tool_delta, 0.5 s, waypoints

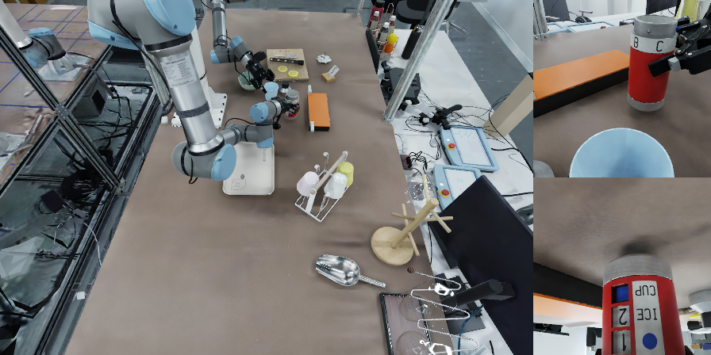R 131 902 1101, 53 43 73, -81 0 59, 68. L 27 933 1253, 61 52 -60, -70 0 -72, 74. Camera 1000, 0 81 58, 100 0 0

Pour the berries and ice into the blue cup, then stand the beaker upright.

R513499506500500500520 L500500500500500500461
